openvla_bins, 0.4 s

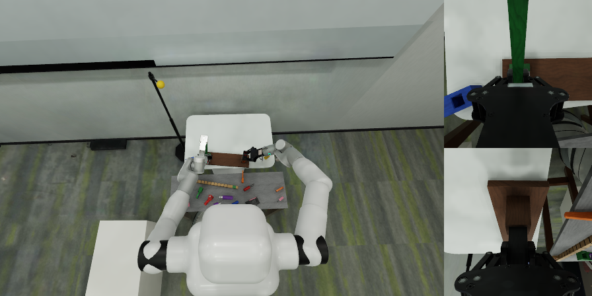R 150 50 1348, -69 23 69, -7 92 -37, 24. L -98 44 1390, 7 -15 99, 99 9 -6, 14. Camera 1368, -2 -38 -93

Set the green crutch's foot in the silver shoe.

128 128 128 128 128 128 0 128 130 134 131 127 127 0
